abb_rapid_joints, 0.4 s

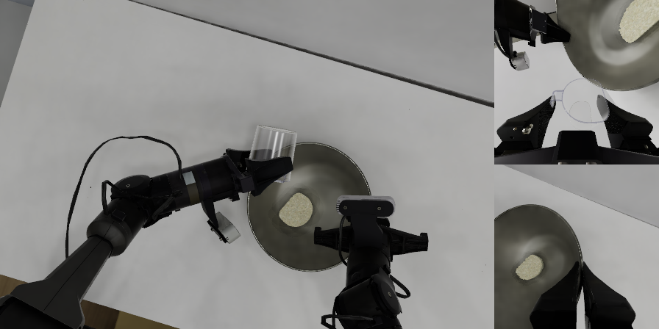R joints 37 110 -74 -32 40 40, 410 -101 135, 54 -4 -84, 26 -94 21, 3. L joints -10 116 -56 56 -57 76, 437 70 167, 56 -80 -22, 11 34 -93, 78. Camera 388 99 953, 4 1 -100, 32 -95 0
T_ROB_R: MoveAbsJ [36.8,109.7,-74.4,-31.8,40.0,39.6], vmax, fine, tool0;
T_ROB_R: g_MoveTo 3.1;
T_ROB_L: MoveAbsJ [-9.5,116.1,-55.6,56.4,-56.6,75.9], vmax, fine, tool0;
T_ROB_L: g_MoveTo 78.2;

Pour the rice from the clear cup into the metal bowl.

T_ROB_R: g_MoveTo 0.0;
T_ROB_L: MoveAbsJ [-7.6,112.4,-49.9,49.0,-52.4,34.0], vmax, fine, tool0;
T_ROB_L: g_MoveTo 50.3;
